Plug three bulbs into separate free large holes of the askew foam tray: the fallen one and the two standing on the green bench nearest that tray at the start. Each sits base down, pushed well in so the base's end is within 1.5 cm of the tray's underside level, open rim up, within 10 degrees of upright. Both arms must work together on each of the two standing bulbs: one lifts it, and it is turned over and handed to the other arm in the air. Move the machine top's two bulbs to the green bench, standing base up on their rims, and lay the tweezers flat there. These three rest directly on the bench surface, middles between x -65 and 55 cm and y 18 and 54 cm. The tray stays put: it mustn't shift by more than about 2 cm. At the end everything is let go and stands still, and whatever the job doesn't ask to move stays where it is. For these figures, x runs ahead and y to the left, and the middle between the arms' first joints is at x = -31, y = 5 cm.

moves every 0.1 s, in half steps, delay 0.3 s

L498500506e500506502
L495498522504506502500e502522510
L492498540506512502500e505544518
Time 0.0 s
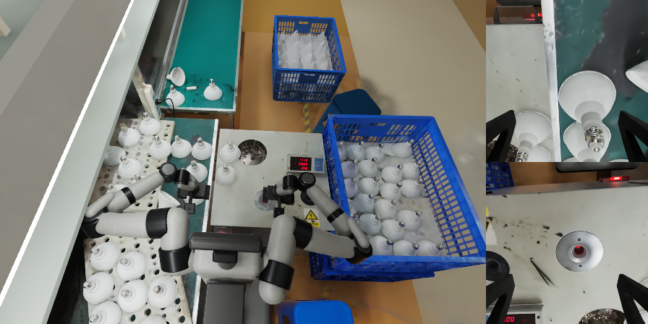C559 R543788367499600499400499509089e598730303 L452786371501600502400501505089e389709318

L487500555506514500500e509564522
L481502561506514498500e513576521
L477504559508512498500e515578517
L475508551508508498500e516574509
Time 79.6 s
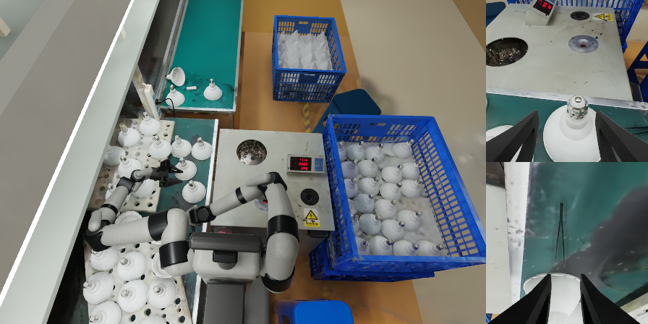C559 R446807357489594533403498476025e529714352 L434785397591542508508501400049e387726312

R504500502 L504500498
R502500502
hold
hold
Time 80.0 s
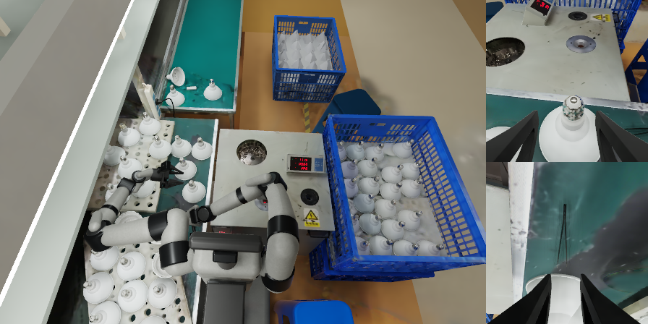C559 R447808357490594533403498476025e529714352 L435786396591541507507500400049e387726312

hold
hold
hold
hold
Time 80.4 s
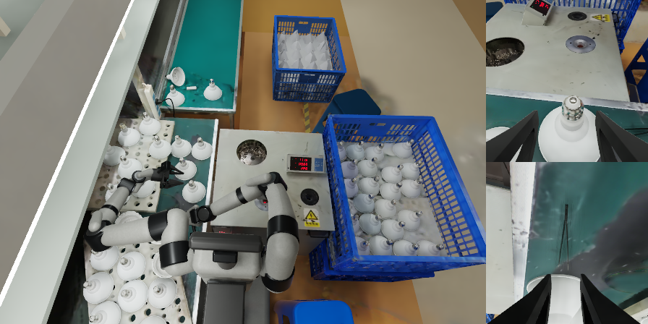C559 R447808357490594533403498477025e529714352 L435786395591541507507500400049e387726312

hold
hold
hold
hold
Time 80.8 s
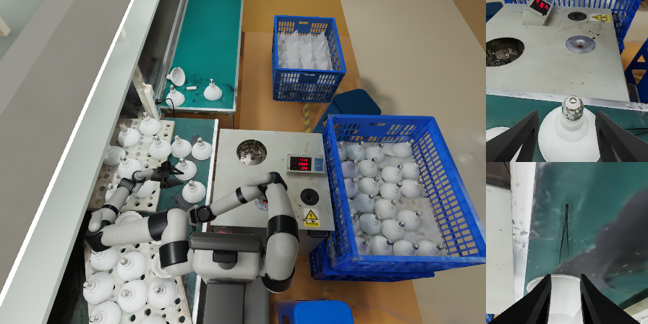C559 R447808357491594533403499477025e529714352 L435786395591541507507500400049e387726312

hold
hold
hold
hold
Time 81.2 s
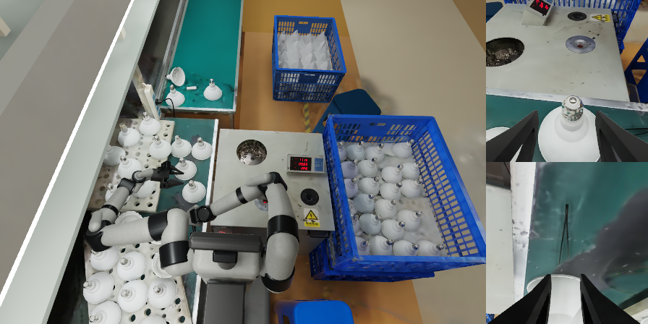C559 R447808357491594533403499477025e529714352 L435786395591541507507500400049e387726312

done
